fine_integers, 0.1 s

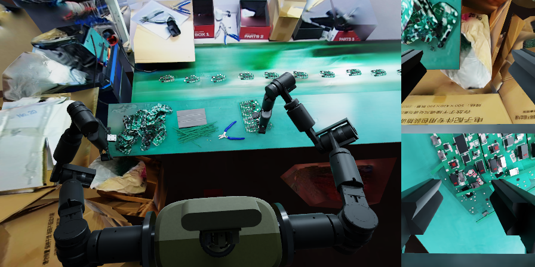R 509 -299 41, 4 -13 -99, 96 -26 8, 50. L 397 419 121, -6 -1 -100, -100 -6 6, 78. Camera -8 44 1184, 40 -3 -92, -6 -100 0
50884,-29927,4139,23983,18256,-637,4961,39719,41919,12054,22515,-21211,-513,7760

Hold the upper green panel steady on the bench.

50883,-29912,3944,23988,18256,-639,5184,39719,41926,12033,22519,-21194,-524,7760
